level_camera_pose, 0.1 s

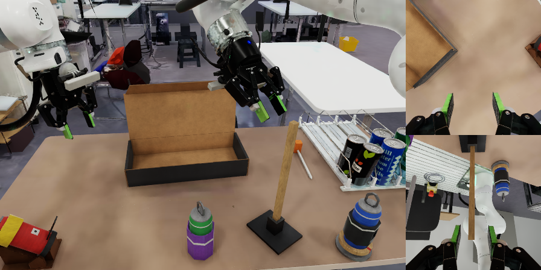R 143 266 531, 43 66 -62, 83 -2 56, 46. L -317 372 640, 19 98 -10, -55 2 -83, 60. Camera 564, 0 52 86, 100 0 0
R536567383543566438583498556046 L421593410519598490445502417060

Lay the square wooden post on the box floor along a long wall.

R536565380546563437582499558045 L420592409521597490449502414060
